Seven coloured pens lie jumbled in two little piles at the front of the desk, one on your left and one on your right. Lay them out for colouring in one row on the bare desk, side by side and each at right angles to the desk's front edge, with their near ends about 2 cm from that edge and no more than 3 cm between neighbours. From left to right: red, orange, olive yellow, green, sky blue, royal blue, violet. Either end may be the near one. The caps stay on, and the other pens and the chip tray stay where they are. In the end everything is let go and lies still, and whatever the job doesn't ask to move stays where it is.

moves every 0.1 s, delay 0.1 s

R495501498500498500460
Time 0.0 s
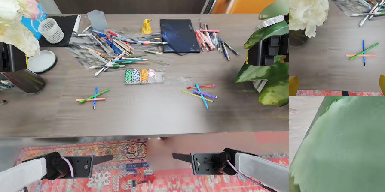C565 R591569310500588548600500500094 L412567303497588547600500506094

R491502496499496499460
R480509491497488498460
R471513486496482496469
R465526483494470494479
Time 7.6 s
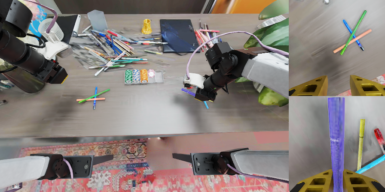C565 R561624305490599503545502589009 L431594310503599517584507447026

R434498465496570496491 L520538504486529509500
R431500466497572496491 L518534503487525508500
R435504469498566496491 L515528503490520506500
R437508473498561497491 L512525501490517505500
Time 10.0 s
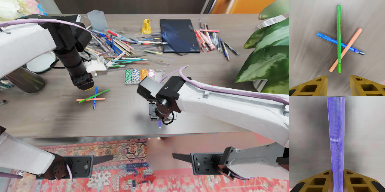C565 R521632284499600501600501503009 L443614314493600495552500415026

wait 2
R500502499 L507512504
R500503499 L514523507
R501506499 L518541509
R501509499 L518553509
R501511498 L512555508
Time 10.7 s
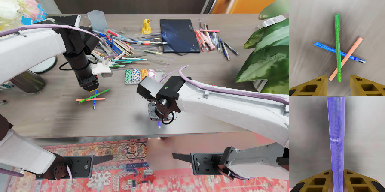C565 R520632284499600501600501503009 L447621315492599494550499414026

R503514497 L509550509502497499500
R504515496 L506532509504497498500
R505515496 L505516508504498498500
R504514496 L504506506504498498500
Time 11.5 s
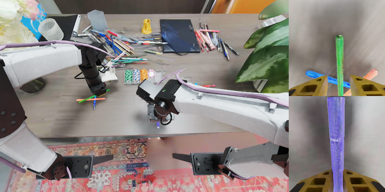C565 R520637284498600502600502503009 L449636317492600495551500414026

R505510496 L500510498
R505509496 L500513498
R506509496 L501513499
R506508495 L501512500
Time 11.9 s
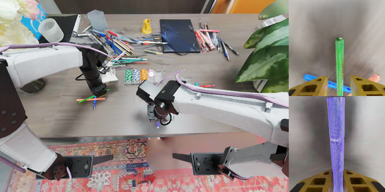C565 R519638285498600502600502503009 L449638317492600495552500415026

R506507495 L501511500
R506507495498500498491 L500507500
R506507495498500498491 L500505499
R505506496 L500503499
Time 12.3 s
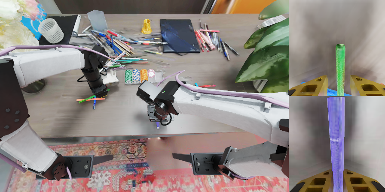C565 R520638284498600502600502503009 L449640317492600495552500415026

R503503498 L500503498
L500503498
L500503498
L500502498
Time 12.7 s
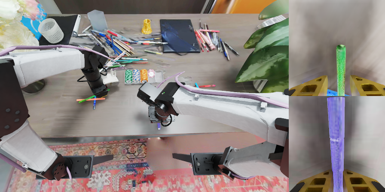C565 R521640283500600501600500503009 L449641317492600496552500415026

L500502498
L500501498
hold
R500500500500500500514 L500501498500500500475
R500500499500500500509 L500501499500500500475
R500500499500500500506 L499499499500500500492
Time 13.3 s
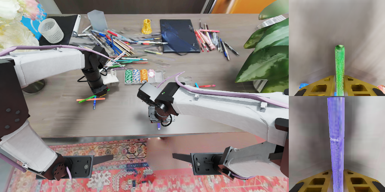C565 R521640283500600501600500503015 L449641317492600495552500415007

L500498499
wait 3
R499493501 L500492500
R498486501 L500486501
R499468502 L500469501
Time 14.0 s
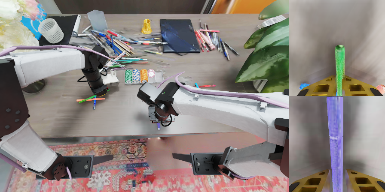C565 R521640283500600500600500503017 L449641317492600495552500415005

R499450503 L501452501
R521443514502498501507 L523446496502491499496
R547445523502495501507 L543445486503482499496
R572457530501492499505 L563457475504468498496
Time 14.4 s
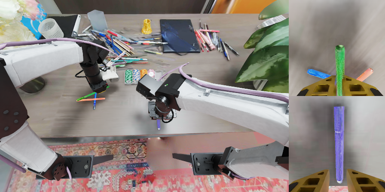C565 R522629286499600502600501503021 L452632317492599494555500416005

R580467532501488498500 L571469470503457497496
R579476531502483498500 L571481470504446496496
R578480531502479498500 L572486474505440496496
R573483529503479498500 L568496478504441496496
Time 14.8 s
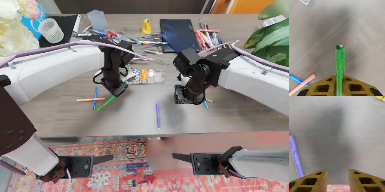C565 R548620299499600503600501504024 L476625308494600496579502439005

R566483529503479499500 L564504482503444496496
R552482527504480500500 L550513488502453497496
R542484525504482500500 L541515493503462497496
R529490517502485500500 L529513500504472497496
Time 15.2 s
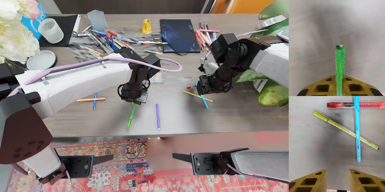C565 R570616308499600505599500515024 L495628299497600496598502481005

R521494512500488500500 L521510505504480497496
R513494508500492500500 L514505507504487497496
R508493507501494501500 L509503507503492497496
R504493505501496501500 L505500507503496498496
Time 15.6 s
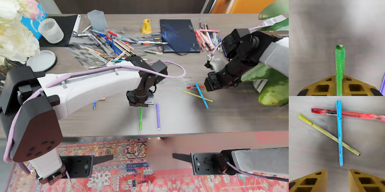C565 R577616312500600505597499523024 L500632298499600498600501500005

R502494504501497501500 L503500506502498499496
R501494504 L502500504
R501494503 L501500504
R501494503 L501500504
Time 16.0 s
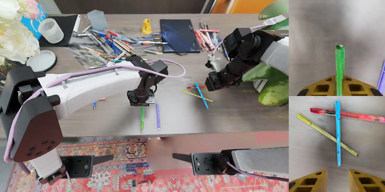C565 R578615312500600505597499525024 L501632299500600499600500502005

R500495503 L501500504
R499498501 L501499503
R499500500 L501499503
L501498503
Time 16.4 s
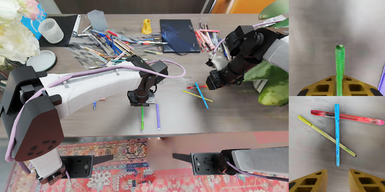C565 R578614313499600506597499526024 L501633299500600498600500502005

L501498503
L501498503
L501498502
L501499501
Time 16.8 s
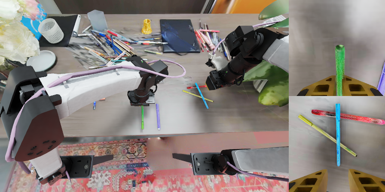C565 R578614313499600506597500526024 L502633299500600499600500502005

hold
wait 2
R498510510 L500502500
R495521519 L499504500
R494539525 L499507500
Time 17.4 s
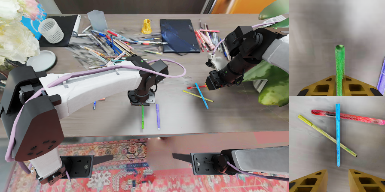C565 R578616313499600505597500526024 L502633299500600500600500502005

R493549527501501499500 L498510500
R493550521 L497513498
R494550513 L496516497
R496532508503501499500 L495516496
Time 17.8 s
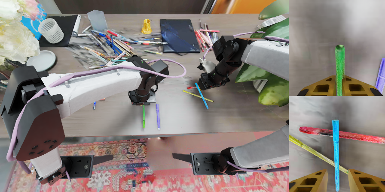C565 R577630319499600502597501526024 L503634300502600501600498502005

R497516507504501499500 L495516496
R497505507504500499500 L495514496
R497503503 L495513496
R497504499 L495512496
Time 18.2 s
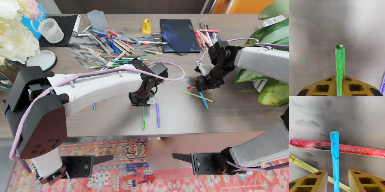C565 R577635321499600504597500526024 L503637300502600501600498502005

R497504498 L495512496
R498507497 L495510496
R500510498 L495509496
R501511499 L494508495
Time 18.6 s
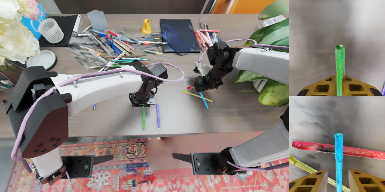C565 R576637321499600505596500526024 L503638300502600501600498502005

R501511500 L494508495
R501509500 L494507495498500502496
R501506500 L494507495
R501504500 L495505496
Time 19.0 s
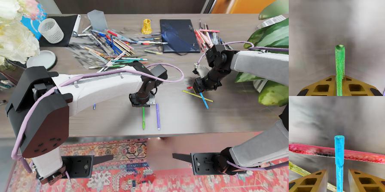C565 R575639321499600505597500526024 L503639300501600501600498502005

R501503499 L496503497
R501503498 L498501499
R501503498
R501502499
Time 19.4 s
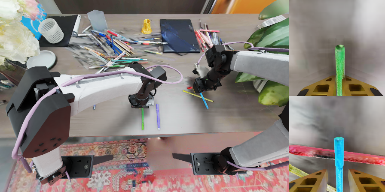C565 R576639321499600506597500526024 L501640299500600500600500502005

hold
hold
hold
hold
R500499500500500500475 L500500500500500500514
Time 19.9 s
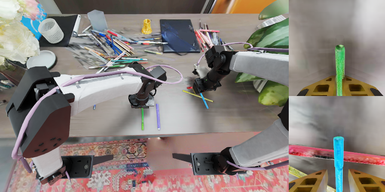C565 R576640321499600505597500526024 L501640299500600500600500502005

R500499500500500500475 L500500500500500500509
R500499500500500500491 L500500500500500500506
R500499500500500500495
R500499500500500500495
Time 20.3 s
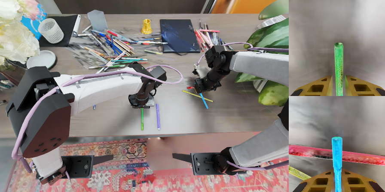C565 R576640321499600505597500526005 L501640299500600500600500502014

R500499500500500500495
hold
R500495501 L500496500
R500491501 L501491501
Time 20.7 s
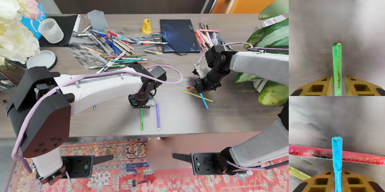C565 R576640321499600505597500526005 L501640299500600500600500502014

R500479502 L501480501
R500466504 L502469501
R489457500502501500495 L496456503501502499500
R479451494 L489448504501505499500
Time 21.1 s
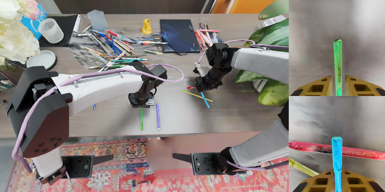C565 R576636321499600503597500526005 L501637299499600499600501502014

R458457483501503501495 L467448504501517498511
R443466477501505501495 L451449507502529497511
R435477472499508501495 L437458507502542497506
R434484472499511501495 L433468505502552498500
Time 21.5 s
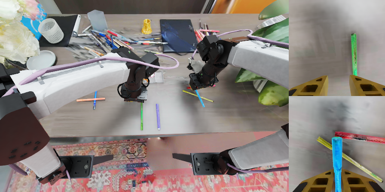C565 R561626317499600503596500527005 L491625302500600499599500488025

R436487474500514500495 L435478504502560499500
R436488477501516501495 L437481504502566498500
R435492479501516501495 L439482505503568497500
R436499479500517500495 L439481505503569496500
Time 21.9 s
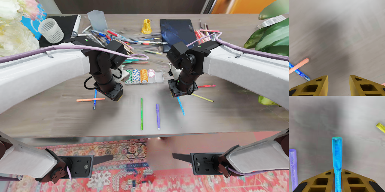C565 R538624307499600502598500522005 L468620304500600499581500442025

R442506481499516500495 L445483504503563496500
R447508482499515500495 L451485503502558496500
R456508486499513500495 L461487501502549496500
R461508490500511501495 L468488500502542496500
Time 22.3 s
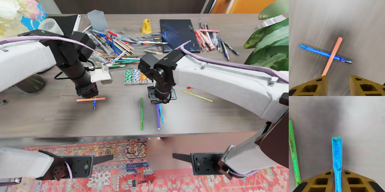C565 R519626299500600500599500512005 L448617307500600499541499409025

R470510493500509501495 L476489499502533496500
R476511496501507501495 L482489499502526496500
R482509499501505502495 L488490498501518496500
R486508502502503503495 L493490497501513496500
